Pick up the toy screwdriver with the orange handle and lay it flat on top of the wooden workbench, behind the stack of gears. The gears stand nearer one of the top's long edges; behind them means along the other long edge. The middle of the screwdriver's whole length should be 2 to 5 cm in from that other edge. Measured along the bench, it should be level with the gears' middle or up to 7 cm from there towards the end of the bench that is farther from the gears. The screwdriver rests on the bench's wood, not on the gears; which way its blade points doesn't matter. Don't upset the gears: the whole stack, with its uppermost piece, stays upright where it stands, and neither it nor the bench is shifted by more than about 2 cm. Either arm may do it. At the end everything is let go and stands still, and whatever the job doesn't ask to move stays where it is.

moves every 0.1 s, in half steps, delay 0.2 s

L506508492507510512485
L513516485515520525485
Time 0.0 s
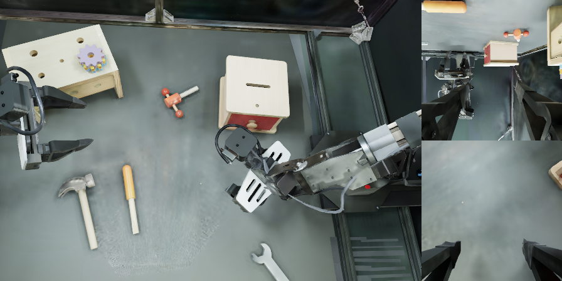C568 R541680297468592523440499420067 L467651312589537526472499596067

L526524473526540542492
L536530466531556554500
L538536462534572564500
L540536460534582566500
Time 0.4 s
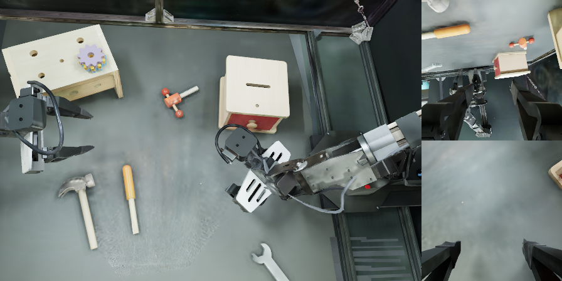C568 R541680297468592523440499420067 L469657309584553516492483598053

L538530462528594566500
L532528464524600566500
L528524470516606561500
L528522470511610561500
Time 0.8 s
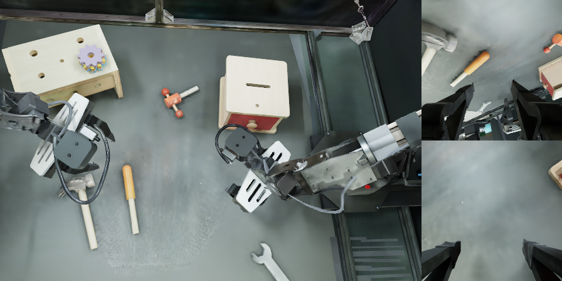C568 R541680297468592523440499420067 L474667302555583491554473580053

L532530466503584544500
L536536460498558528500
L538542458497532512500
L536544460498516504500
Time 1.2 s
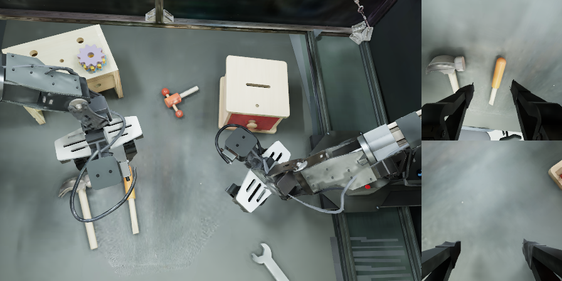C568 R541680297468592523440499420067 L477675298512596476594497533053

L530532470500508498500
L525520475500504496500
L519500481498502494500
L515490487498502494500
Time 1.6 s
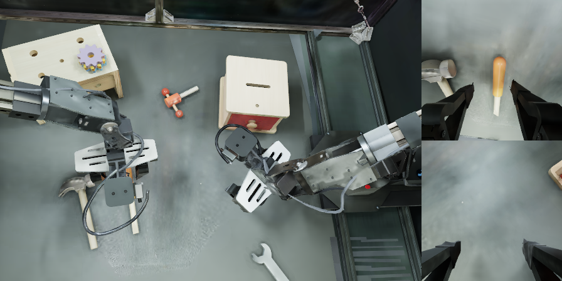C568 R541680297468592523440499420067 L480685293503597475597503523053

L513484489498502494500
L511482489
L511482489
L511480489
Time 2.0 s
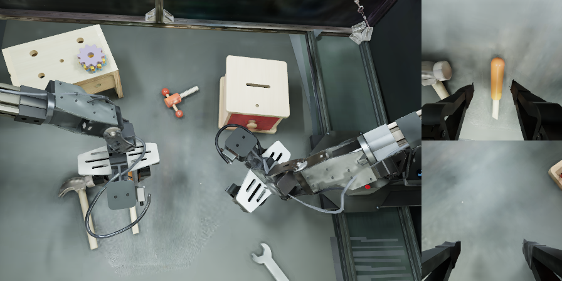C568 R541680297468592523440499420067 L481687293503597475597503523053

L511482489
L513482489
L513480489
L511480489
L511480489
L511480489
L511480489
L513480489
L511480489
L511480489
L513480489
L511480489
L511480489
L513480489
L513482489
L513482489
L511480489
L511480489
L513480489
L511486487
L513492487
L513498485
L511494487
L509494486
L507498486
L505502486
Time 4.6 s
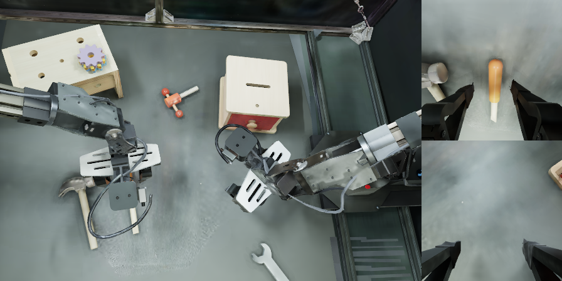C568 R542680297468592523440499420067 L482689293504597475597502523053

L503504484
L503504484
L503504486
L503504486
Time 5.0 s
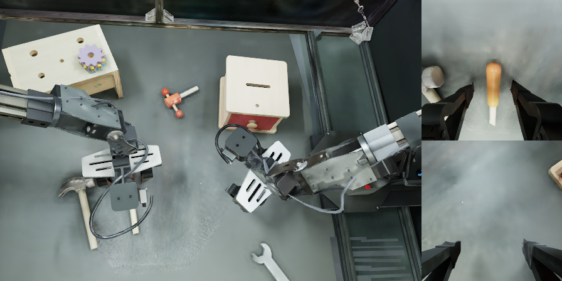C568 R542680297468592523440499420067 L483691293505597476597501523053

L501504486
L500500500500500500500
L500500500
L500496498
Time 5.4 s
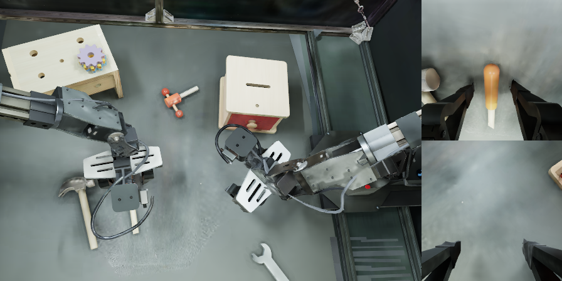C568 R542680297468592523440499420067 L483692293506597475597500523052

L500496496
L498494496
L500492494
L500490496
L500490496
L500490494498500498460
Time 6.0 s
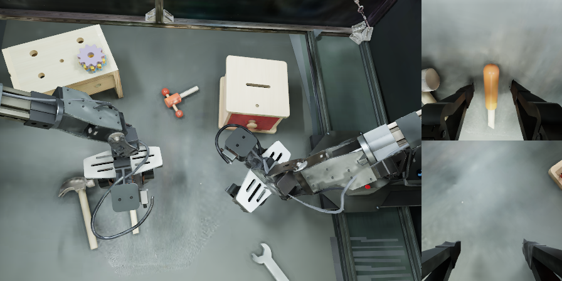C568 R542680297468592523440499420067 L483692293505597476597500522052

L500490494498500498460
L500492494498498500462
L498490494498500500482
L498490494498498500484
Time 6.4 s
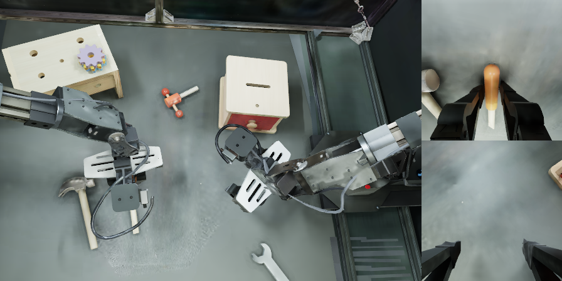C568 R542680297468592523440499420067 L483692293506597476598500522018

L498490494498498500484
L498490494500500500484
L498490494
L498490494
L500490494
L500490494
L498490492
L498492494
L500490494
L500490494
L498492494
L500490494
L501466490
L501444488
L509396484
L519354479498500492490
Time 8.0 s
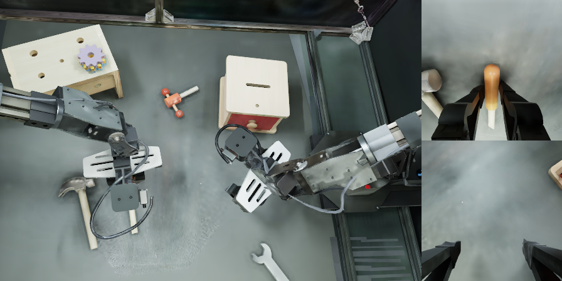C568 R542680297468592523440499420067 L482692293503597476598502522018

L520330473498500492490
L520322471499502490490
L505324486498500492490
L494326502498500492490
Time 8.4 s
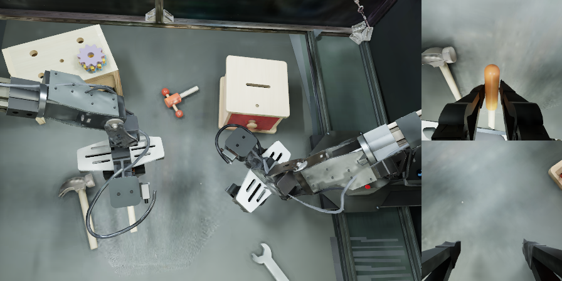C568 R542680297468592523440499420067 L483673292502597476597504523017

L474364529498468492490
L463400554500438492490
L452436575500424492490
L441462585500426494490
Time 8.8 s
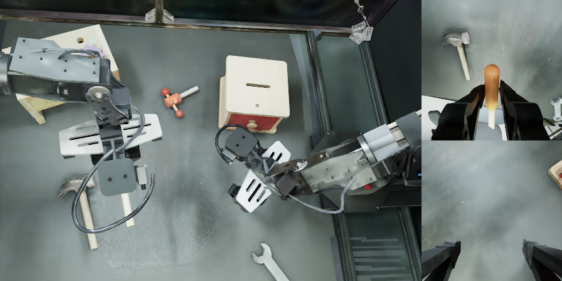C568 R542680297468592523440499420067 L481650294505597477594503533017

L435478588500428494490
L435484588500428494490
L433486588500428494490
L433488590500428494490
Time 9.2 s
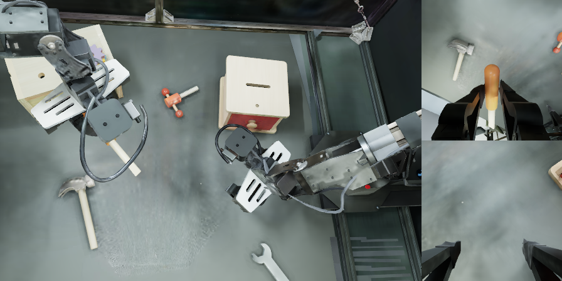C568 R542680297468592523440499420067 L471646309515597483569502572017

L433486590500430494490
L435490588500430496490
L435490588500430496490
L435492588500430496490
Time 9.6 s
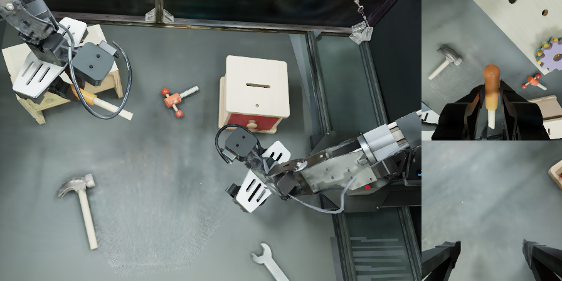C568 R542680297468592523440499420067 L460647326522597492531501595017

L439488585502426496490
L441490579502422496490
L450496569502434496490
L456502560502446496490
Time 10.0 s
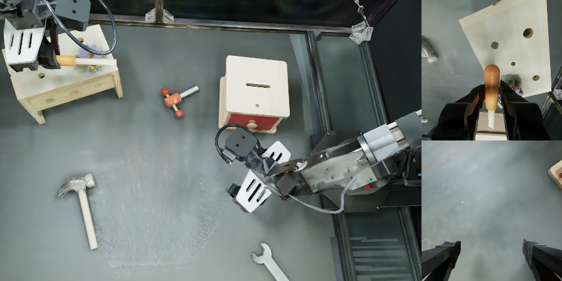C568 R542680297468592523440499420067 L448647342522597502486501599017

L463516550502468496490
L469532544502486498490
L482534529500494498490
L491532516
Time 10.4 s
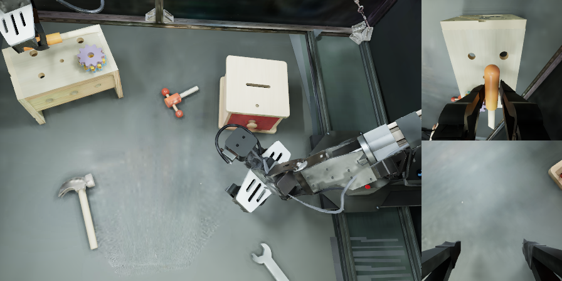C568 R542680297468592523440499420067 L440650353521597510459500591017

L500516504
hold
L502494500
L502494500
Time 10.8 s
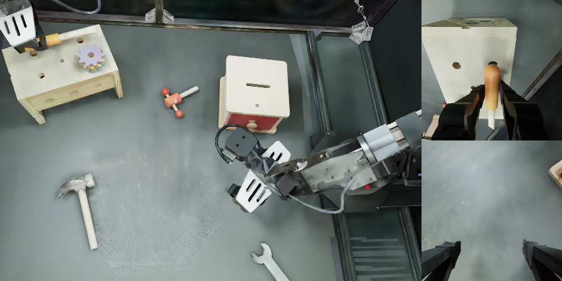C568 R542680297468592523440499420067 L438656356521597510457500590017

L502494498
L504494498
L504492498
L504492498
L504492498
L504492498
L504492498
L504492498
L502492498
L504492498
L504492498
L504492498
L504492498
L504492498
L504492500
L502492498
L504492498
L504492498
L504492498
L504492498
L502492498
L506498498
L506502496502502496490
L508508494
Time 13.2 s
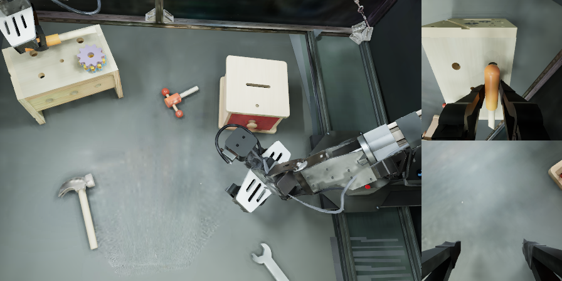C568 R542680297468592523440499420067 L438656356521597510457500590017

L508504494
L508504496
L508508494
L506510494
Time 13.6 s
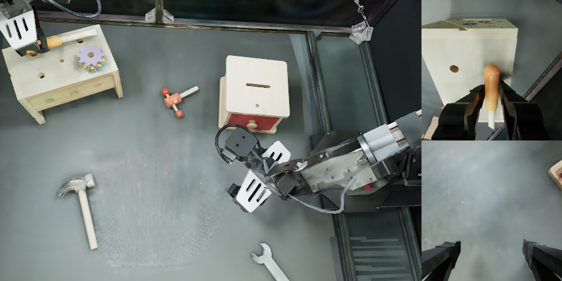C568 R542680297468592523440499420067 L438658356521597510457500591017

L506510494
L508510496
L500500500500500500490
L500500500
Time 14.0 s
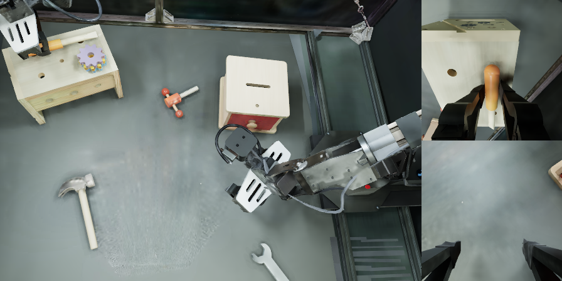C568 R542680297468592523440499420067 L438660357521597510457500590017

L502496498
L504494498
L502492500
L504492498
L504492498
L504490498
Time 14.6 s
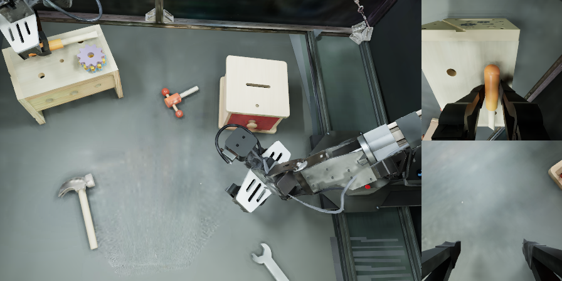C568 R542680297468592523440499420067 L438660357521597510458500591017

L504490498
L504490498502500498521
L506490500502500498521
L506490498502500498516
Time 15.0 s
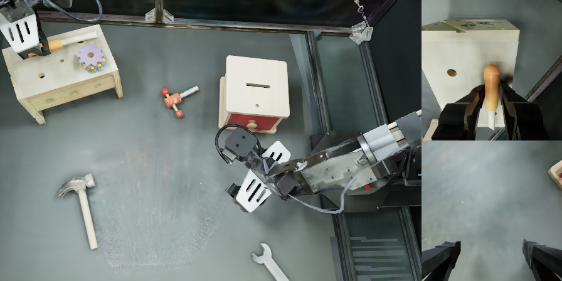C568 R542680297468592523440499420067 L438660356521597510458500591019

L506490498
L508490498
L508490498
L508490498
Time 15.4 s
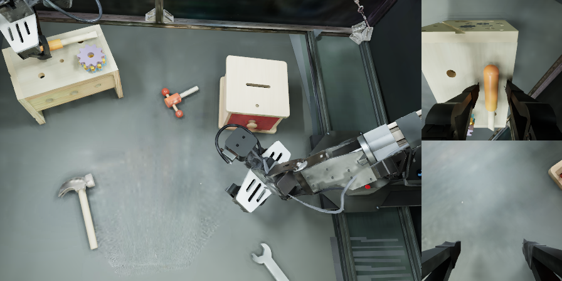C568 R542680297468592523440499420067 L437660357520597510458499591037

L506488498
L506488496
L506466498
L508446498
L506416498
L504396496504500494500
L497402488504498494500
L491416479504500494500
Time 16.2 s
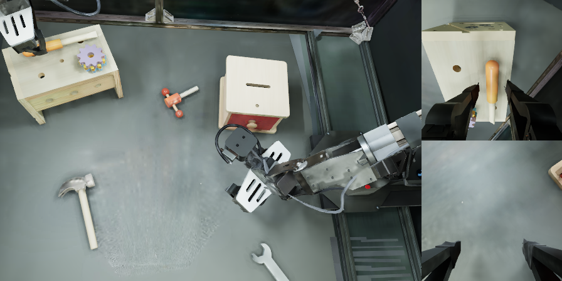C568 R542680297468592523440499420067 L437654356519598508458500591037

L489434477504500494500
L489446479504498494500
L497462490504498494500
L502472496504498494500
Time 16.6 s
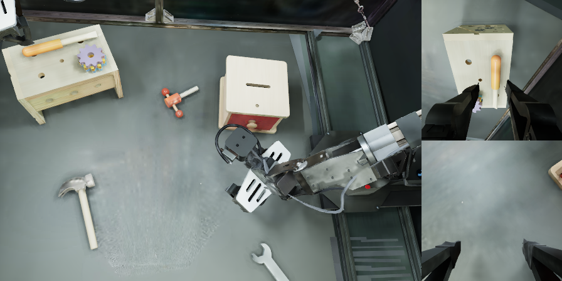C568 R542680297468592523440499420067 L434643352519598508459500591037

L504478500504498494500
L504478500504498494500
L506480500504498494500
L506480502504498494500
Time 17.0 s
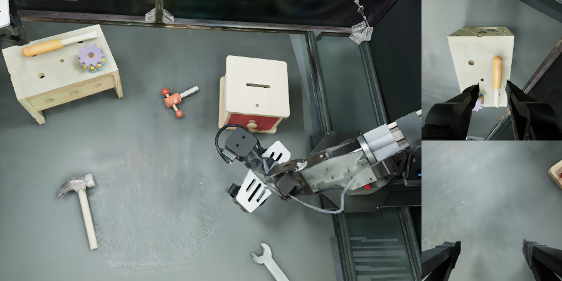C568 R542680297468592523440499420067 L434642351519598509459500591037

L504482502
L506482502
L506480502502498494500
L504480502504498496500
L504480502504498496500
L506480500504500494500
L508482500502498494500
L508482500502498494500
L506480500504498494500
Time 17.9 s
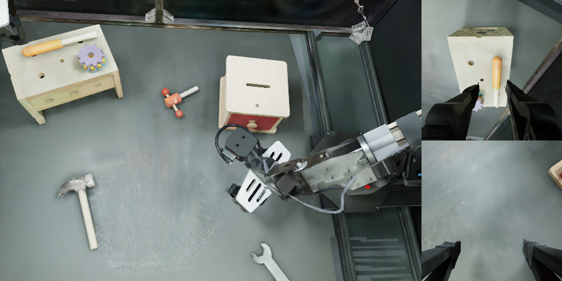C568 R542680297468592523440499420067 L433642351519598509458500591037

L506480500504500494500
L506480502504500496500
L506480502504498494500
L506482502504498494500
L508482500502498494500
L506482500
L506482502
L506480502504498496500
L504482502
L506482500
L508482500502500494500
L506482500502500494500
L508480502504500494500
L506482502
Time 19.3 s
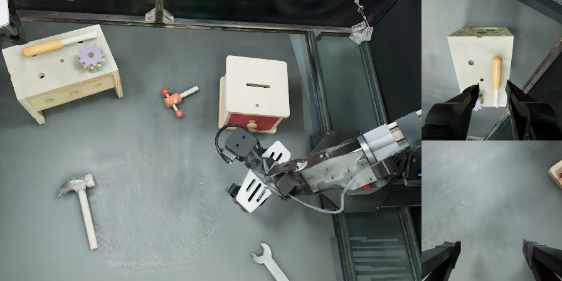C568 R542680297468592523440499420067 L433642351519598509458500591037

L506482502
L508480500504500494500
L506482500
L506484500
L506486500
L506486500
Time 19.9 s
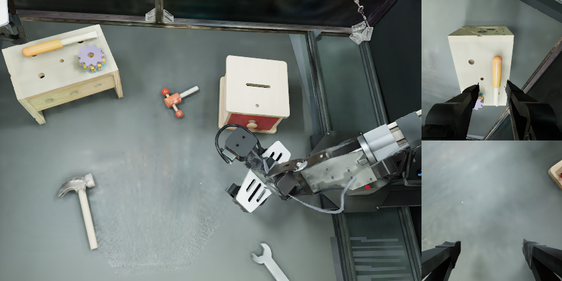C568 R542680297468592523440499420067 L434641351520598509458500591037

L504486500
L506484500
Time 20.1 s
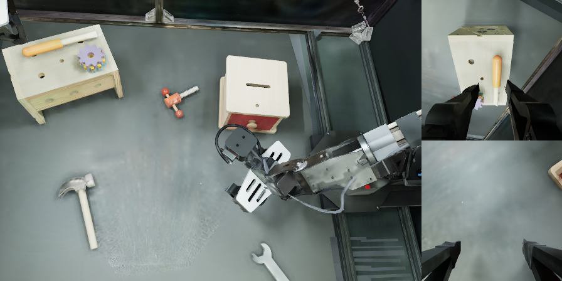C568 R542680297468592523440499420067 L434641351520598509458500591037

done
